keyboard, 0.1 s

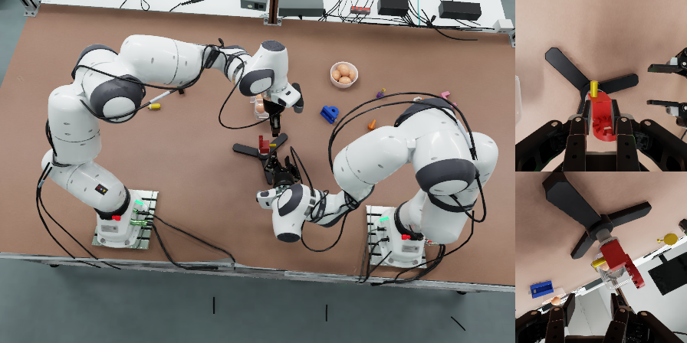R 98 1130 494, -2 40 91, -88 -44 17, 50. L 76 1106 586, 6 95 -29, 7 -29 -95, 27. Camera 1276, 1 93 36, 100 -1 0

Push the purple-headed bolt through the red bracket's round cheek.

R> d11 r1 w6 k2 e1 j2 x1 L> x1
